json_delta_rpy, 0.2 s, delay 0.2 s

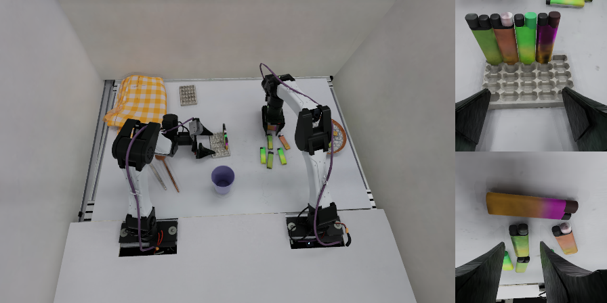R 405 -189 29, -10 -1 -99, -7 -100 2, 40. L 362 74 27, 10 -98 -17, -99 -10 0, 90. Camera -153 38 917, 47 -3 -88, -4 -100 2

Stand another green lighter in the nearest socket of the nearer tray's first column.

{"right": {"position": {"x": -0.5, "y": 0.0, "z": -6.0}, "rotation": {"roll": 0.0, "pitch": -0.3, "yaw": 0.1}, "grip": 0.45}, "left": {"grip": 0.93}}
